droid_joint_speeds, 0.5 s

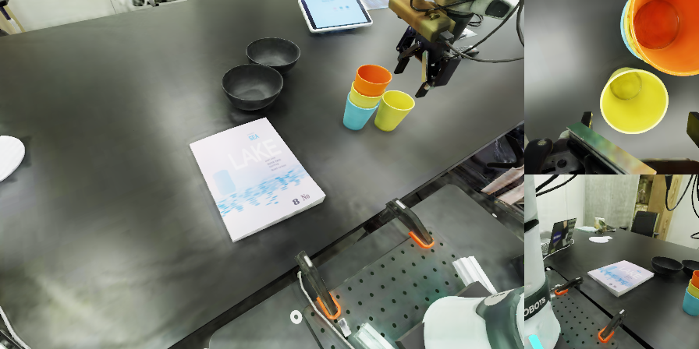R joints -15 15 -19 -134 9 148 63, 433 -287 130, 1 1 -100, 97 -25 1, 88. Camera 139 273 483, 50 -30 -81, -47 -88 3

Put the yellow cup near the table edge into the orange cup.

[0.02, 0.01, -0.02, 0.00, 0.01, 0.00, -0.01, 0.00]
